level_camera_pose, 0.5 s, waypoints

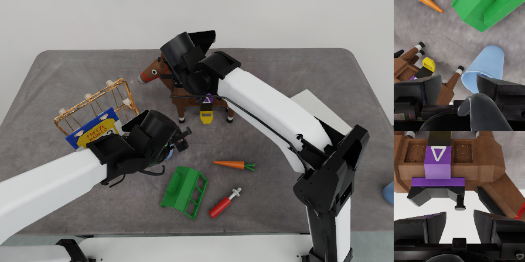R -3 455 462, -1 65 76, -100 0 -2, 40. L -68 544 292, 24 79 57, -85 45 -27, 53. Camera 695, 0 85 52, 100 0 0
R499614366499565576400500498040 L483636323524579557415545473053

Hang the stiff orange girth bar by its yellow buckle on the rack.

R499614366498564577400500498040 L508645343504560580400508499060
